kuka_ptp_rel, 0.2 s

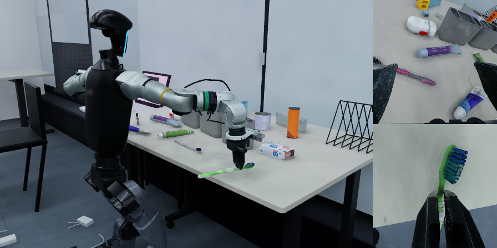R joints -41 -77 26 43 20 71 58, 201 -431 41, 13 -2 -99, -15 -99 0, 6. L joints 24 65 56 23 -52 40 -70, 207 397 163, 87 -36 -35, -22 -89 39, 82. Camera -510 -1138 450, 56 78 -27, 81 -59 -1

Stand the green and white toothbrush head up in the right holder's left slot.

R: PTP_REL {A1 -3.17, A2 -2.59, A3 3.45, A4 -0.94, A5 -0.44, A6 1.27, A7 3.47}
R: GRIP(0.0)
